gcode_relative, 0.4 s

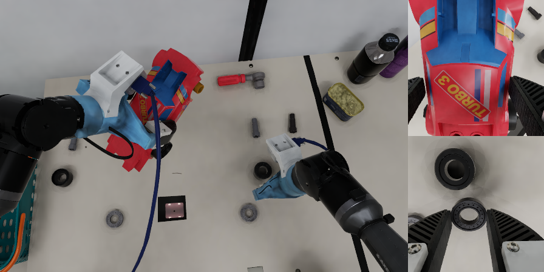R 260 -229 47, 8 2 -100, 22 -98 0, 39. L 409 41 228, 39 -44 -81, -73 -68 2, 94. Camera 169 -44 723, 33 -3 -94, -11 -99 -1

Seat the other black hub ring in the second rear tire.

T1 G91 G1 X32.8 Y77.6 Z32.6 A6.7 B-23.4 C9.8 S25.8
T2 G91 G1 X0.0 Y0.0 Z0.0 A0.0 B0.0 C0.0 S54.0
